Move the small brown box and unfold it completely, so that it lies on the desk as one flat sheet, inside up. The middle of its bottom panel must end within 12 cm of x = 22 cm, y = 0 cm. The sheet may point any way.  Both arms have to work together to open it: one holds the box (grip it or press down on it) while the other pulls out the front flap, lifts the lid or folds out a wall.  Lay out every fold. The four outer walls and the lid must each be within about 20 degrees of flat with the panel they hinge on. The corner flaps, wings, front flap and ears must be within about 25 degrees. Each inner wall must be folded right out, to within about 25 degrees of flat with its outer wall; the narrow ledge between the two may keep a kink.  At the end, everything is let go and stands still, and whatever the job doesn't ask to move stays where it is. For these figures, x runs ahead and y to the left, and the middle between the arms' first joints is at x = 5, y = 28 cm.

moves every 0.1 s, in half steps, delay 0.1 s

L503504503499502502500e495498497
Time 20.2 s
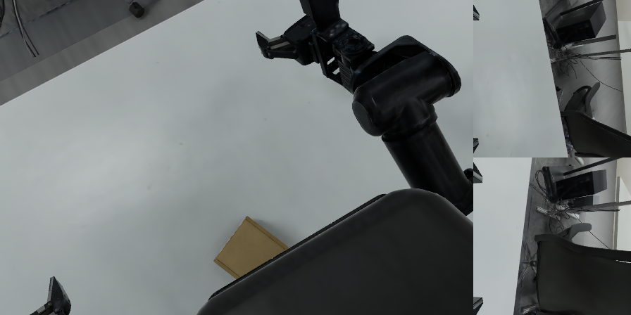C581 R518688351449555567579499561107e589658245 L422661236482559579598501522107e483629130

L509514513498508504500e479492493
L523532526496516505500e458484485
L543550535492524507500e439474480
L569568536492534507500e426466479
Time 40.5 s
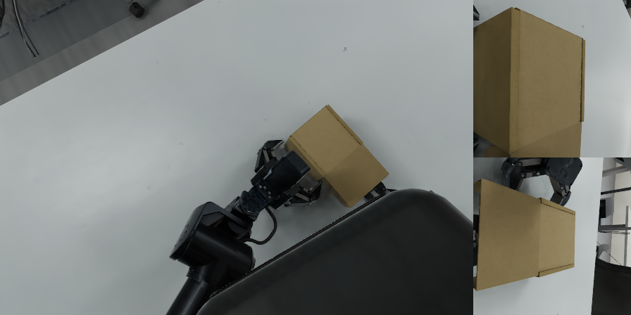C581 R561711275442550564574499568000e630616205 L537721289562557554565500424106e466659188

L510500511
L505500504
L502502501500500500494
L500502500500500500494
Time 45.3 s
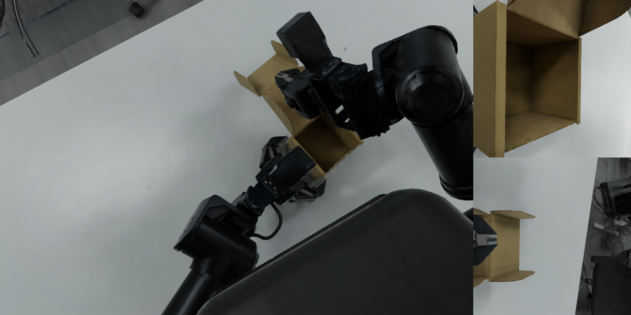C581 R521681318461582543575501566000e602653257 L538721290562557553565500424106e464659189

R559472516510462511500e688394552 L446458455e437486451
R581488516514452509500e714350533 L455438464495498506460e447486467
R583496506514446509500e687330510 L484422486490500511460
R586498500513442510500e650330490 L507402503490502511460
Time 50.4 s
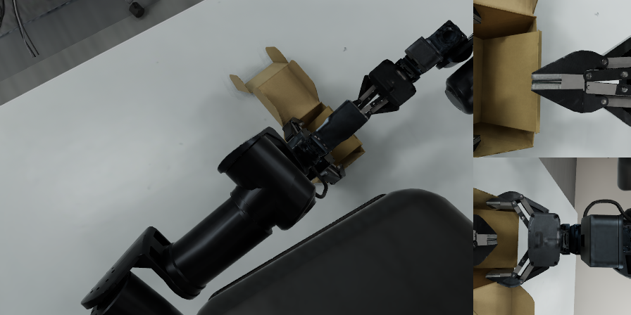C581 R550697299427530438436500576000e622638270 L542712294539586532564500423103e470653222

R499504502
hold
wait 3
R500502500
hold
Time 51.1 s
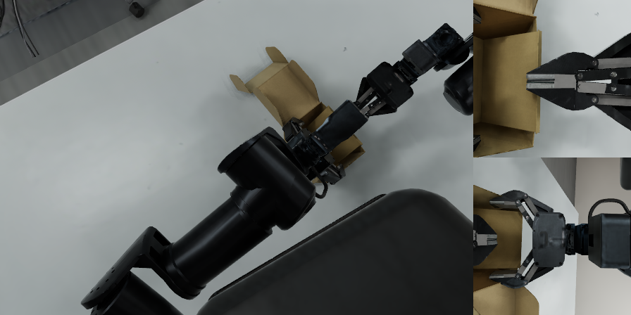C581 R550697299427530438435500576000e621638271 L542712294539586532564500423103e470653222

hold
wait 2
R500504500
R500508500
R500508500
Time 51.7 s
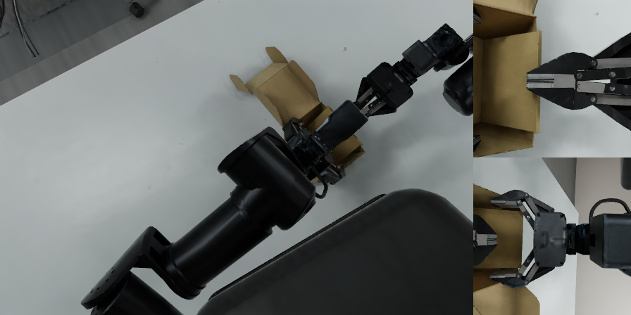C581 R550698299427530438435500576000e621639271 L542712294539586532564500423103e470653222

R500506500
R503506499
R503506499e509494500
R503504499e509494500
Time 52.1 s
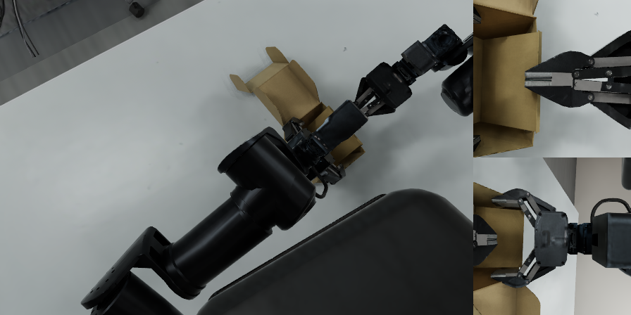C581 R549698299427530438435499576000e620639271 L542712294539586532564500423103e469653222

R503504499e509494495
R502504501
R502504501
Re509496495
R503502499 L495502497499500502496
R503500499 L492502494
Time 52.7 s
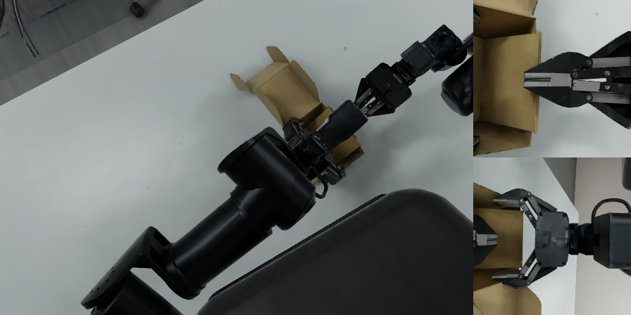C581 R549698299427530438435499576000e620639272 L542712294539586532564500423103e469653222

L494502495499500502490
L499500497500500500490
L500500500500500500490
R500502500 L500500500500500500490
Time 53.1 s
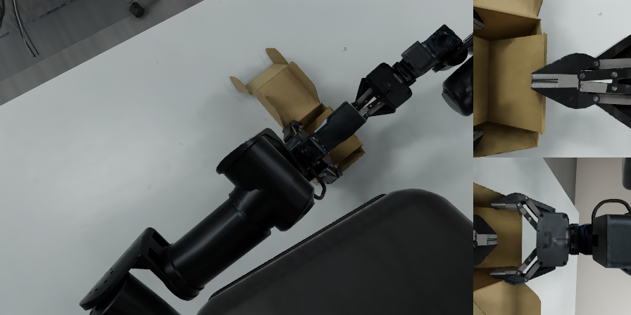C581 R550698299427530438435500576000e620639272 L541712293538587532564500423095e469653221

L502500501500500500495
L502500501500500500495
L500500500500500500495
L500500500500500500505
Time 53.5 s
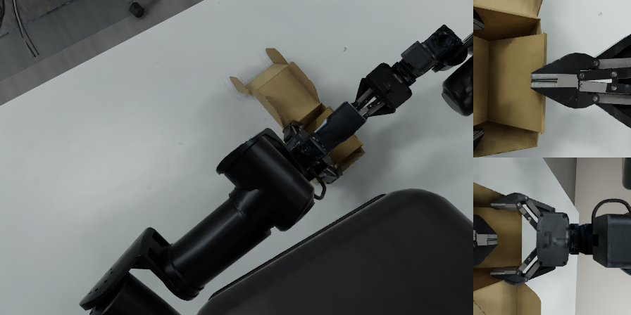C581 R549698299427530438435500576000e620639272 L541712293538587532564500423095e468654220

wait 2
L505494504512500488500
L507486508522500477500
L504486502523500473500
L501486498522500471500
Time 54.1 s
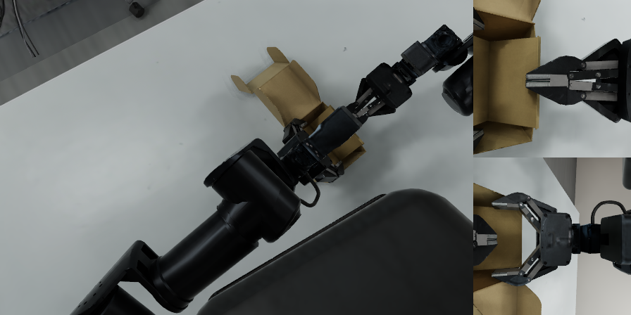C581 R550699299427530438435500576000e620639272 L543709295550576542564501423094e463655214

R500502500 L497486497522500471500
L494488495522500473500
L492488494523500473505
L488490492523498473500
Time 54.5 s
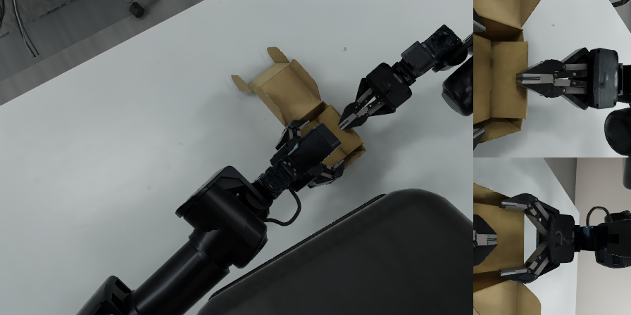C581 R550699299427530439436500576000e620639272 L544704295565554554563501423092e456656203

L485492489522498473500
R501502498 L483494485521500474500e481498465
L481500484516500479500e488498474
R500502500 L482504487511500485500
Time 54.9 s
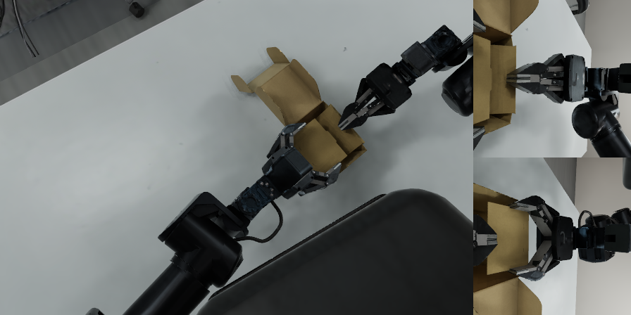C581 R549699299427530438435500576000e620639272 L542701293573530561564501423092e452656195

L485506489510498489500
L487506490510498489500
L488506492505500494500
L490508493503500497500
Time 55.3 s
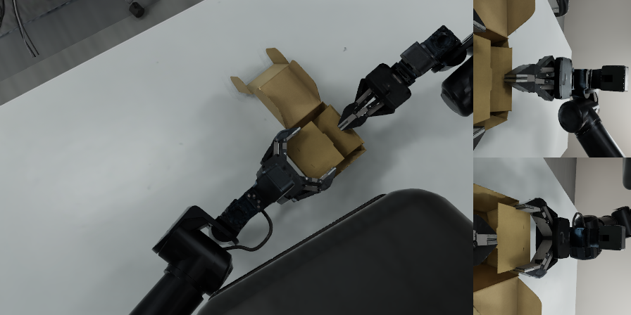C581 R549699299427530438435500576000e620639272 L540700291575519563564501423091e453656193

L490506493504500495500
R502500501 L488506492505500494500
L488506492505500494500
L490506493505498494500
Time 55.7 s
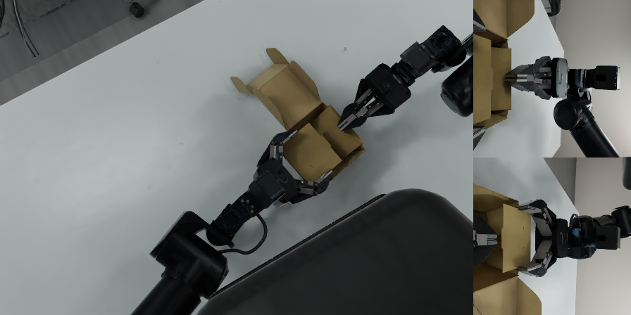C581 R549699299427530438435500576000e620639272 L539700290576513563564501423091e453657192

L490506493505498494500
L491506496503500495500
L493508497
L491508496
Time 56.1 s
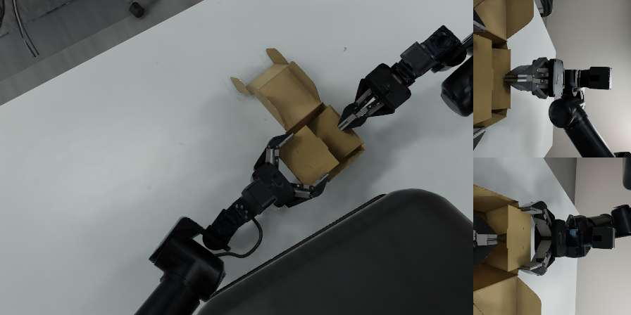C581 R549699299427530438435500576000e620639272 L537700289577508564564501423091e454657192

L492508494501500498500
L490510493
L492510494
L493508497
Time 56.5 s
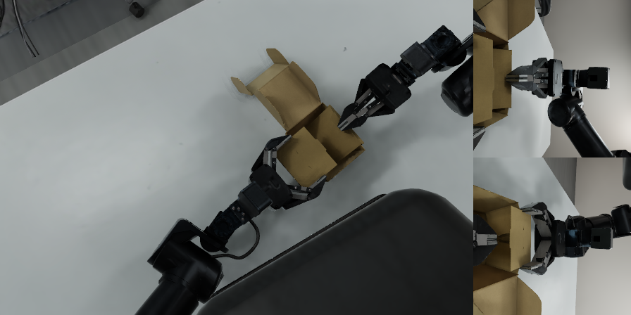C581 R549699299427530438435500576000e620639272 L536700288577506564564501423091e454657191

L495508497
L495508497
L495508497
L495508497
L496508498
L496506498
L496506498
L496506498499498502516
L496506498499498502516
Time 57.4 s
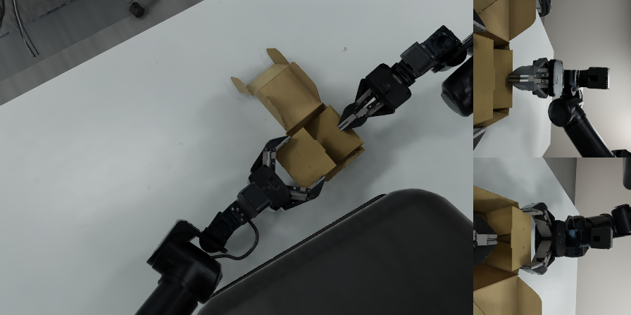C581 R550699299427530438435500576000e620639272 L536701288576507564564501423094e454657191

R500502500 L500500500500500500512
L502496501
L501496503
L501496503
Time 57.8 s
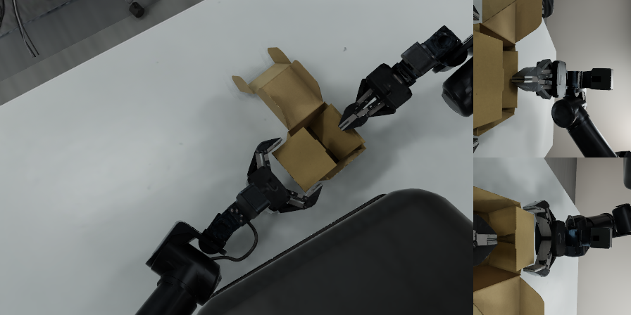C581 R550699299427530438436500576000e620639272 L535702288576508564564501423107e454657191

L501496503
R498500499 L502460501
R500502500 L503422499
R500502500 L506438501490500513460
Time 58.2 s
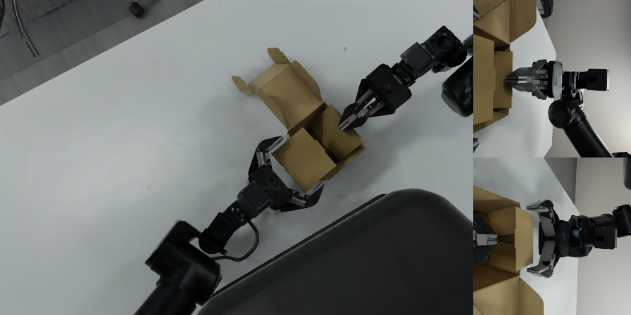C581 R550699299427530438435500576000e620639272 L536694288576508564564501424107e451656190

R500502500 L509474504479500526460
R500502500 L512476508478502529460
R500504500 L514476509475502530460
L513476510477502531460
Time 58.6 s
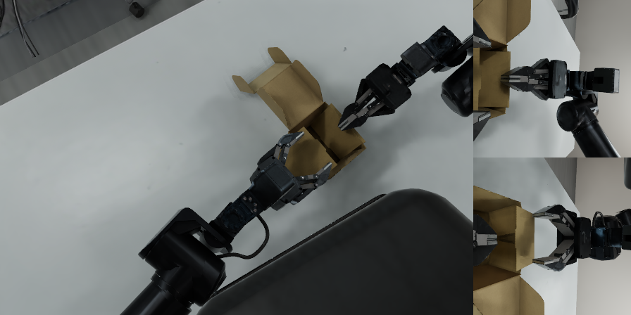C581 R550700299427530439436500576000e620639272 L537693289571537560565500424054e447654192

L516474512478502529460
L516476514478500529462e541510568
R500502500 L515474516477500531475e558508580
R500504500 L513486515479500526492
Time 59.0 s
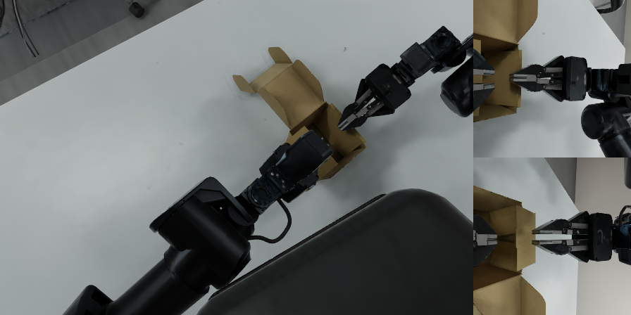C581 R550700299427530438435500576000e619640272 L539691290559564550565500424000e452654204

L513498515484502521500
L507518510483500523500
R501500498 L507518510483500523500
L508518506481500522500
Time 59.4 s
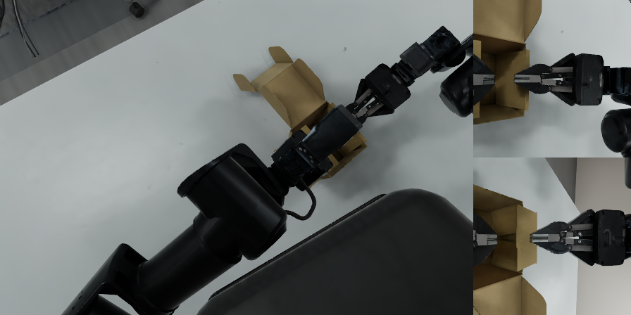C581 R550700299427530438435500576000e619640272 L541693292547579540565500424000e462653218

L507518508481500522500
R500502500 L511522510490500513500e503472559
L501530522499500506500
L506538511
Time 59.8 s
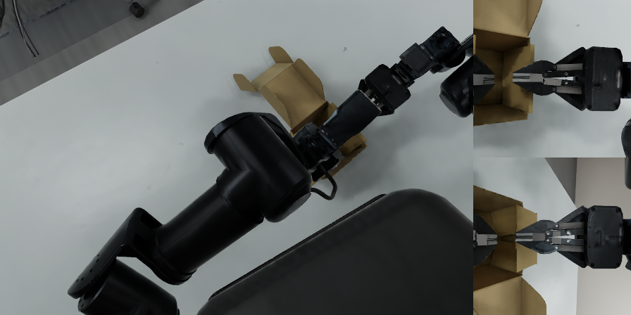C581 R550700299427530438435500576000e619640272 L543697294540585534565500424000e466650228

L506542507
R502500501 L498532499
R504500502 L492520494
R504500502 L492512494
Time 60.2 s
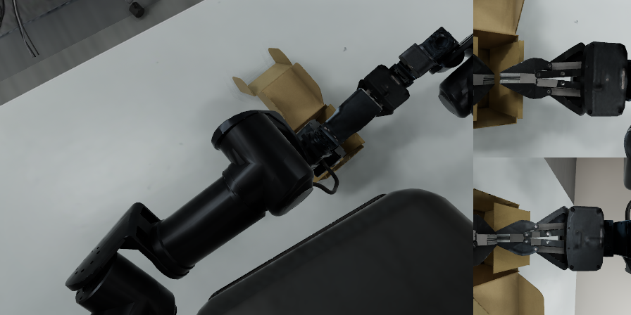C581 R549700299427529438435499576000e619640272 L545701295540585534564500423000e466649229

R504500502 L494510495
R504500502 L494510495
L495506497
hold
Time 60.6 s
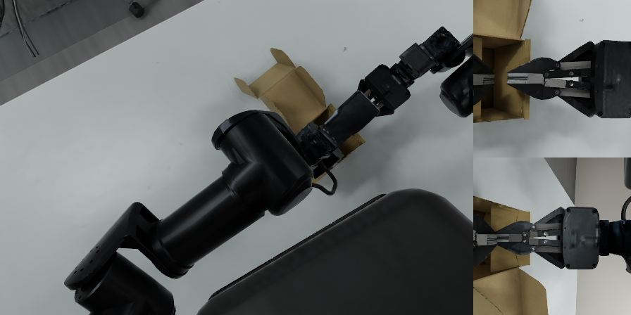C581 R549700299427530438435500576000e619640272 L544703295539586533564500423000e466649229

hold
hold
R502502501 L501478503503500497500
L504456506504500495500
L506464507
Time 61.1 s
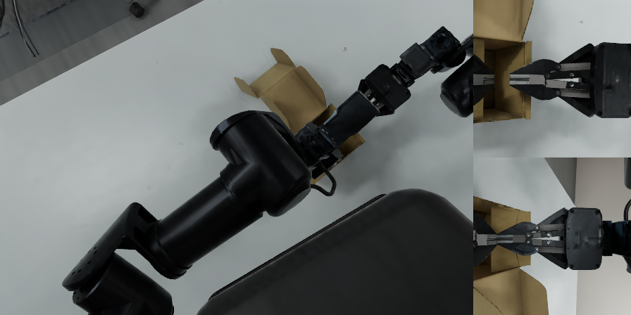C581 R550700299427530438435500576000e619640272 L543699295540585534564500423000e465648230

R500500500 L507484503e494494508
R500498500 L506494501e495494506
L500498504
hold
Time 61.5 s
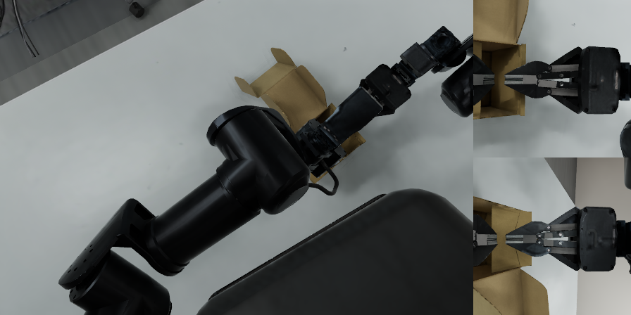C581 R550700299427530438435500576000e620639272 L544697295541585534564500423000e464648230

hold
R497500501
hold
R497502501
hold
